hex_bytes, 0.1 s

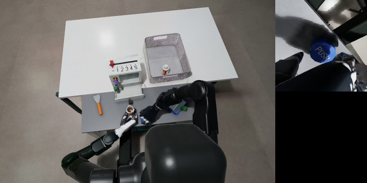R 35 1006 261, -15 98 11, -59 0 -81, 77, tips -15 63 176, -16 154 183, -23 96 122, -42 99 120, -60 102 115. L -65 1007 296, 2 15 99, 100 1 -2, 44, tips -4 91 170, -6 152 180, 4 105 117, 24 109 118, 42 111 116. Camera 1043, -2 91 40, 100 2 0

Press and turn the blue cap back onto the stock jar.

7FE80482280080080025C800800800800800800800800800800800800800800800800800800800800800FFF800800800800800800800800800800800800800800800
